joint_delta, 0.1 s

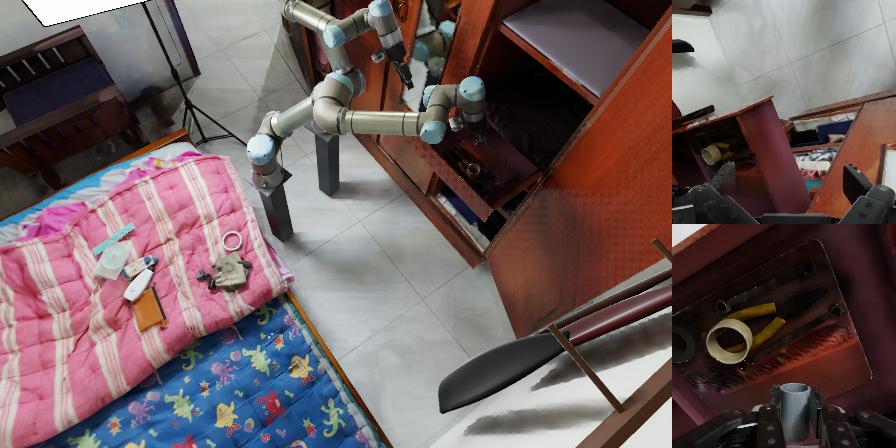R joints 114 -47 30 -93 -82 -22, 702 300 563, 23 25 -94, -75 66 0, 25. L joints 78 -129 114 -110 -86 -66, 366 286 639, 58 -4 -82, -67 55 -50, 88. Camera 976 -817 1888, -30 33 -89, 75 66 -1

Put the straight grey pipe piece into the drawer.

R507517527456499504475 L500500500500500500499
